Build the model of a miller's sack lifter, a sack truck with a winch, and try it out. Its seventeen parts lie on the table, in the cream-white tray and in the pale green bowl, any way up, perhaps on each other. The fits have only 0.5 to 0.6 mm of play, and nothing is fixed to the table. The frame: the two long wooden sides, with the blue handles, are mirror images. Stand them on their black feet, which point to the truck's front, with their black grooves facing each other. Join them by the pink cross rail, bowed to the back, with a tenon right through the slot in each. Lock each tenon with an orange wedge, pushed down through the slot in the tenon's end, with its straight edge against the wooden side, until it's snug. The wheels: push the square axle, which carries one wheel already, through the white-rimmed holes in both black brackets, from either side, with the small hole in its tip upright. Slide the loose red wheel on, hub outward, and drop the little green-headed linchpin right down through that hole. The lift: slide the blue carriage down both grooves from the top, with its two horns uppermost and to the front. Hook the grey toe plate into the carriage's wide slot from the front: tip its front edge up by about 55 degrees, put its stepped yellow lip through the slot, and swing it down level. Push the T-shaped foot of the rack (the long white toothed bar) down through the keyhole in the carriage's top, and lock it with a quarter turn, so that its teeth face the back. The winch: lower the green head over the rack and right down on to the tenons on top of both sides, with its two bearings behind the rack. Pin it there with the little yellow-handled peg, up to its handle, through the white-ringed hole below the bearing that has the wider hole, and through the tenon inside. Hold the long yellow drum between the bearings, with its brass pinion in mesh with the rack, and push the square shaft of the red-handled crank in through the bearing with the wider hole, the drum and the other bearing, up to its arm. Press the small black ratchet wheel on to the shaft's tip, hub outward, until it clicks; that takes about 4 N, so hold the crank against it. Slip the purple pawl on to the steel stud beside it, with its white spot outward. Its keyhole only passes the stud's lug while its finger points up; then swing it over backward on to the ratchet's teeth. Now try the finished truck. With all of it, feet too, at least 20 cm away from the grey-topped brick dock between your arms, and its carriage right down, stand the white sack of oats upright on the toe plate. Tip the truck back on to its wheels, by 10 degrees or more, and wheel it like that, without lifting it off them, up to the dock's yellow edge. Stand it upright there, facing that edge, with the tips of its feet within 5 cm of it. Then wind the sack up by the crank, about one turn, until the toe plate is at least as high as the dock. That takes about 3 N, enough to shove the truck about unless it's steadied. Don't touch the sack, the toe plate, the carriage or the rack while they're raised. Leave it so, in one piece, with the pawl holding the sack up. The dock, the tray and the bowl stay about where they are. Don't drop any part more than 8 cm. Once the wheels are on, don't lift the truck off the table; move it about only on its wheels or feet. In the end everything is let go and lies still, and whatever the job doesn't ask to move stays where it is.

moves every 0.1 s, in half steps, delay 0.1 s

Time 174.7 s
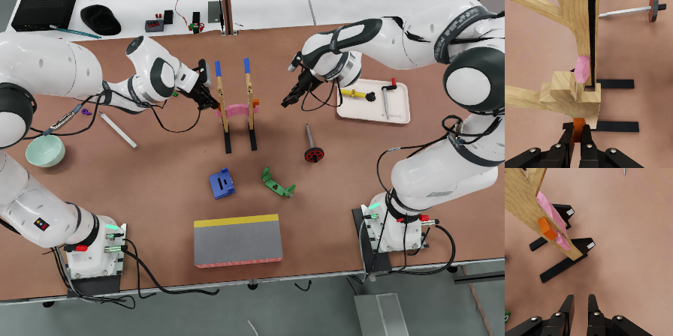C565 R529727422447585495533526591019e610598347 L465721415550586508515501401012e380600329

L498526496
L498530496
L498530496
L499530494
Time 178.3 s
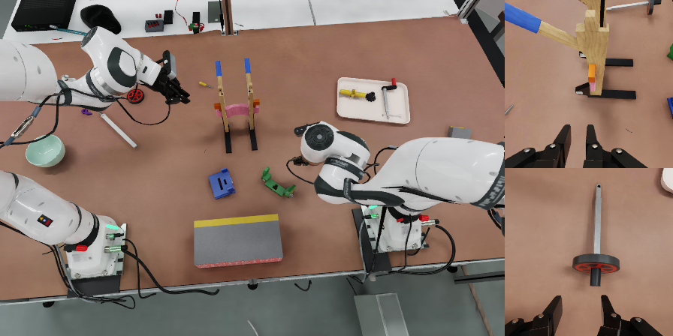C565 R554741369515595529596480517047e614603290 L441711415552585510517501401021e367595316

R522504524510510499500 L482490480
R516502518508508499500 L487492485
R517500514508508499500 L493496489
R517500514508508499500 L498500496
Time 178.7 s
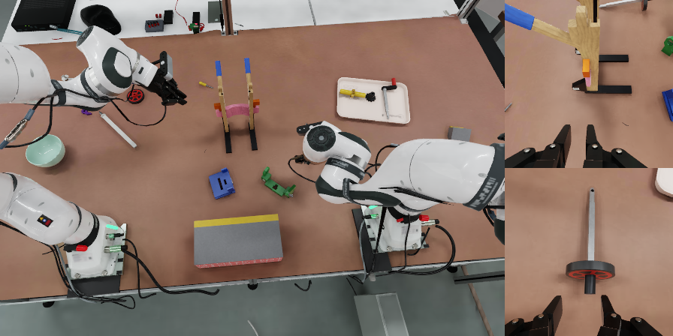C565 R555742371515594531597480515047e611603290 L438710413551585509514502401021e365594313

R515500513506506499500
R515498513506502499500 L506504503
R511496511 L506502505
R509496509 L506502505
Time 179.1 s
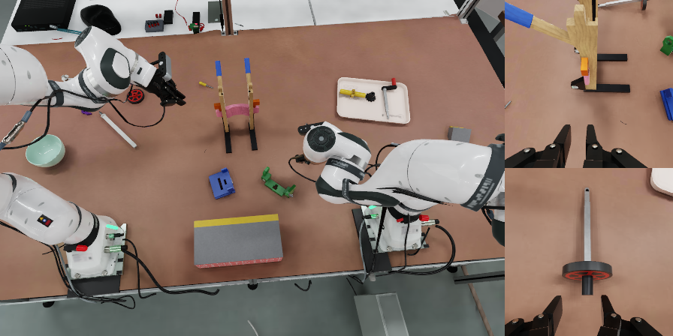C565 R557743371516594531597480512047e611604290 L438710412551585509515501401021e365594312

R505494509 L506502505
R503494506 L504502504
R501494506 L503502506
R500496502 L501502506
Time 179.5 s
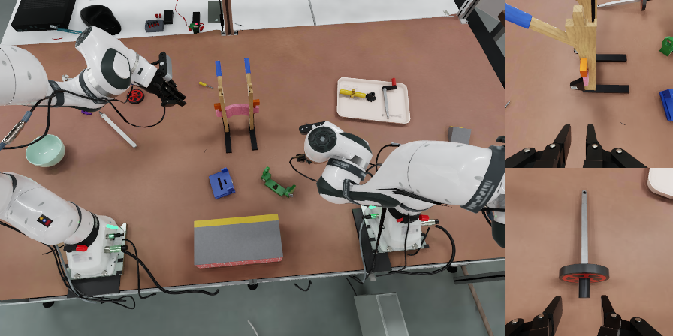C565 R557743372516593532597479511047e611604289 L438710412551586509515501401021e365594312

L501502508
L501502506
R500502496 L503502506
R500502496 L503502506
R500502496 L503502506
R500502496 L501502506
R500502496 L502502504
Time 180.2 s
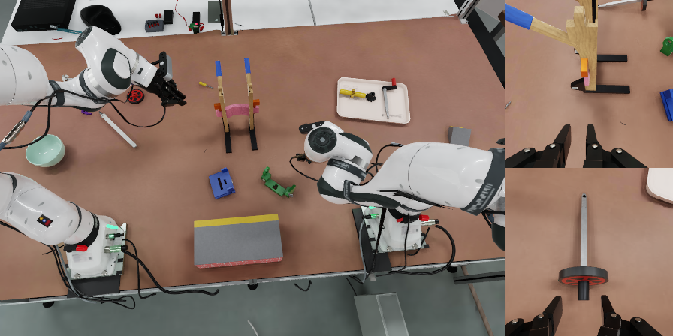C565 R557742373516593534597479512047e611604288 L438709412551585509515501401021e365594312

R500502496
R500502496
hold
hold
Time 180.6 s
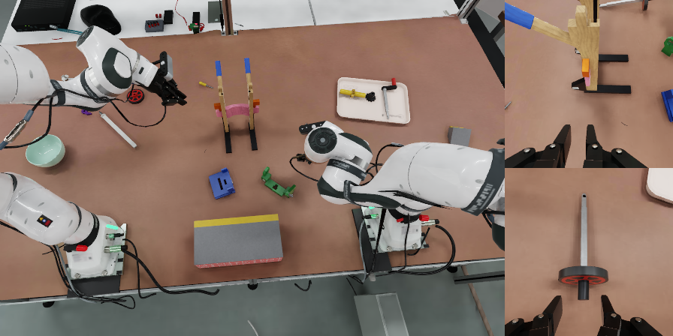C565 R557742373516593534597479512047e611604288 L438710413551586509515501401021e365594313

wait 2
R502518504498500498500
R505530509498500496500
R505536510
R499540510
R493540507492500499500
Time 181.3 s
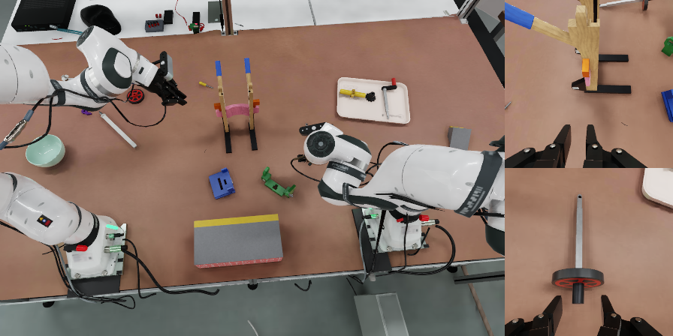C565 R560745374519591536596475511047e608605288 L438710413551586509515501401021e365594313

R492540501490500501500
R486536499490500503500
R482532496490502505500
R478530494490502505500
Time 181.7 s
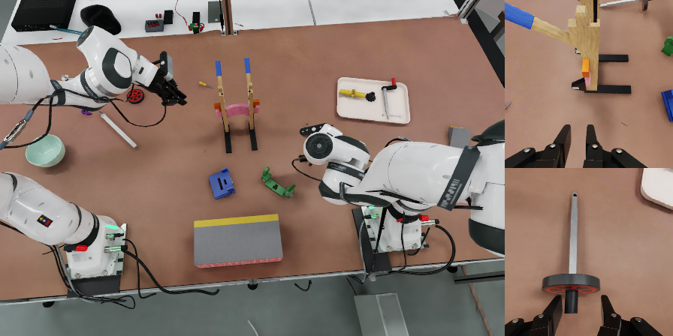C565 R562749376522590537595473512047e602605291 L438710413551586509515501401021e365594313

R478528496489500507500
R476524496491500507500
R476520494491500507500
R477514492491502507500
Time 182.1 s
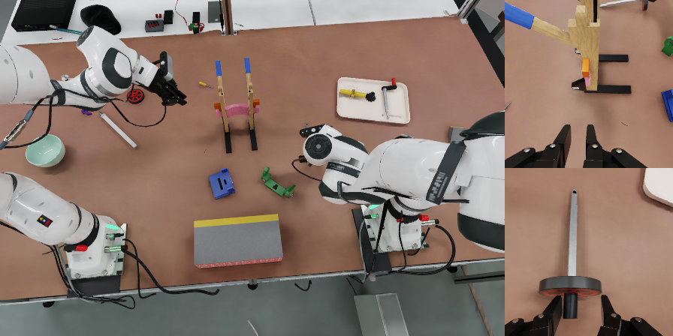C565 R562751377522590537595472512047e598605293 L438710413551586509515501401021e365594313

R477510490491502507500
R475508490491502507500
R475508490491500507500
R479508490491500505500
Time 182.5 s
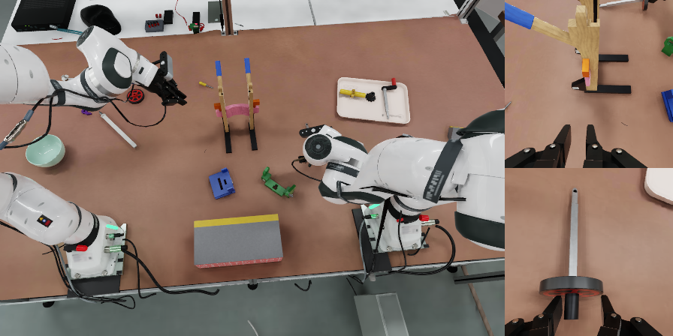C565 R561752377521591536596473512047e597605294 L438710413551586509515501401021e365594313

R487508493492500503500
R492506495494500501500
hold
hold
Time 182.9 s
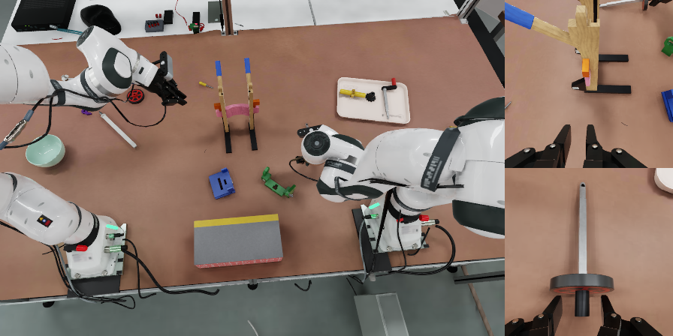C565 R559753376519593532596476512047e597604298 L438710413551586509515501401021e365594313

R504498502
R504496504
R504496504
R504496504
R504496504
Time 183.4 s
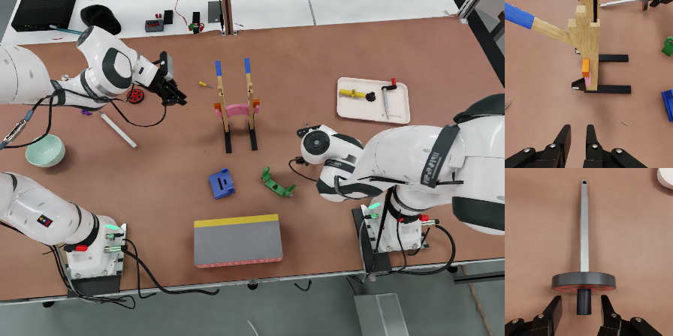C565 R559753375519593531596476512047e597603299 L438710413551586509515501401021e365594313

R504496504
R504496504
R504496504
R504496504
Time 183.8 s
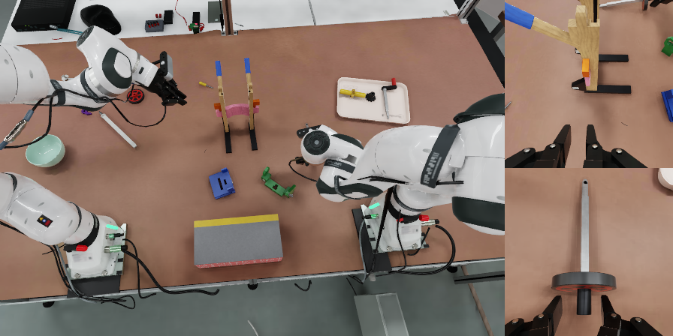C565 R559753375519593532596476513047e597603299 L438710413551586509515501401021e365594313

R505496507
R505496507
R505496507
R505496507
R506498505
R506498503
hold
